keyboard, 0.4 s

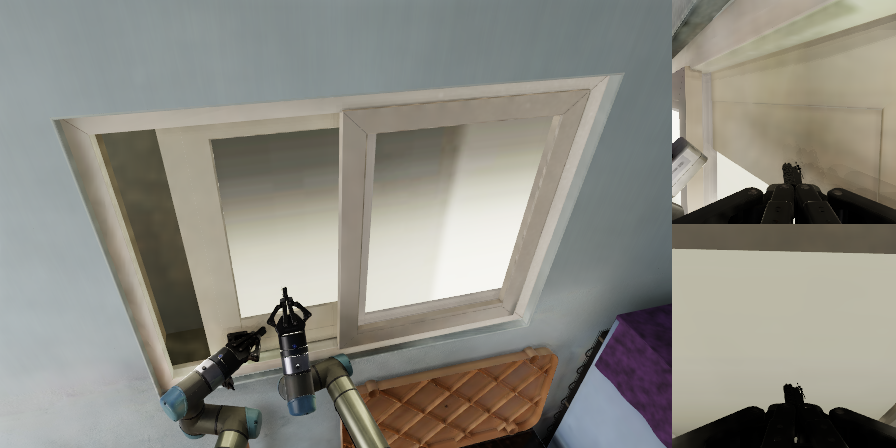R -142 877 897, -18 -67 72, -97 0 -24, 1. L -219 1019 877, 61 0 79, -79 0 61, 0. Camera 1750, 0 58 81, 100 0 0

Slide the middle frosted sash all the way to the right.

R> d65 r14 w17 x1 L> d68 r9 w18
